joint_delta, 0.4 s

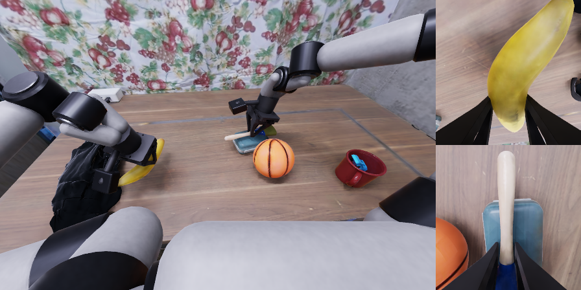R joints 31 155 72 -121 77 22 -57, 459 -54 72, -10 24 -97, 97 26 -3, 18. L joints 39 87 79 -136 14 -83 -90, 334 256 84, 29 -6 -96, 28 96 2, 35. Torso joints 559. Base. Camera 64 61 416, 70 0 -72, 0 -100 0

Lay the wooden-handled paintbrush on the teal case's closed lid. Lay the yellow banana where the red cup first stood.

R528497515507485512508482 L537445503432471480506465 B500500500
